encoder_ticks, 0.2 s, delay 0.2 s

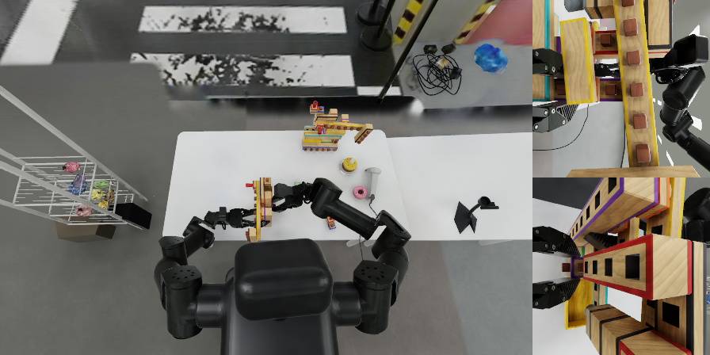R joints -40 -38 63 -104 -10 40 47, 388 -11 120, 0 59 -81, 100 0 0, 31. L joints -31 31 -83 -46 59 -57 -61, 324 19 141, 0 -100 0, -100 0 -1, 31. Camera 47 22 1337, 37 0 -93, -2 -100 -1
1597,1618,2760,867,1933,2501,2588,31,1695,2400,1105,1522,2714,1401,1359,31

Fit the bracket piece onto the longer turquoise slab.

1595,1625,2762,872,1933,2502,2588,0,1693,2407,1101,1512,2707,1409,1368,0
